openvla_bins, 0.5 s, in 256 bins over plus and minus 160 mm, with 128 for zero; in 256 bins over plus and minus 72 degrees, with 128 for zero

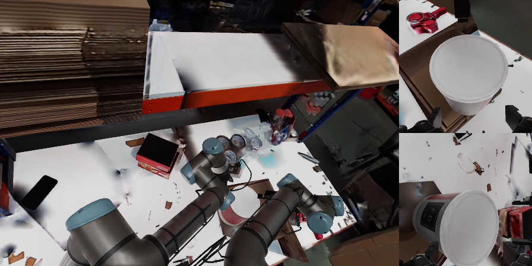R 288 319 1051, -76 14 63, -52 -71 -47, 88. L 136 268 1074, 28 72 64, -39 69 -61, 88. Camera 1204, 25 -56 -79

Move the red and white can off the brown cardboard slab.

128 128 128 128 128 128 254 128 128 128 128 128 127 255
